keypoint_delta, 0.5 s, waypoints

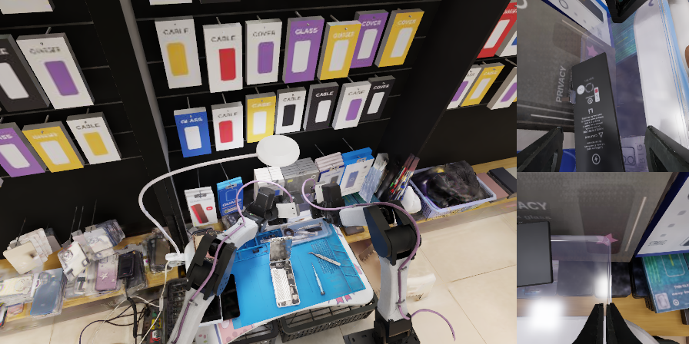R 231 966 709, -20 68 70, 96 0 27, 2. L 104 941 679, 58 53 62, 19 64 -74, 55. Camera 1000, 0 74 68, 100 0 0

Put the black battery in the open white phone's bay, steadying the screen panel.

R507519475490428545481428543 L500500500500497502502503496
